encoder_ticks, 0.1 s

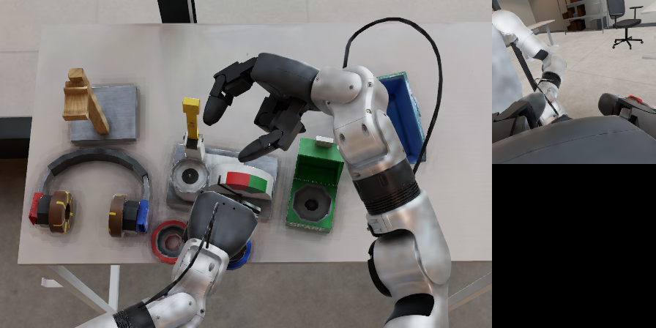R joints -76 -26 29 37 14 38 53, 347 14 276, -62 76 -20, 78 58 -21, 55, tips -28 53 130, -29 118 127, -56 47 56. L joints -34 22 -66 1 56 41 -15, 278 19 37, 1 0 -100, 79 -61 1, 43, tips 13 52 126, 11 102 132, 44 34 51. Camera 39 1 1029, 34 -1 -94, -3 -100 0
1178,1749,2373,2466,2205,2483,2653,55,-28,53,130,-29,118,127,-56,47,56,1660,2302,1298,2055,2691,2519,1875,43,13,52,126,11,102,132,44,34,51

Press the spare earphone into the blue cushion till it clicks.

1178,1749,2373,2466,2205,2483,2653,60,-27,54,130,-29,117,127,-56,47,56,1671,2294,1286,2060,2680,2511,1862,24,13,52,126,11,102,132,44,34,51
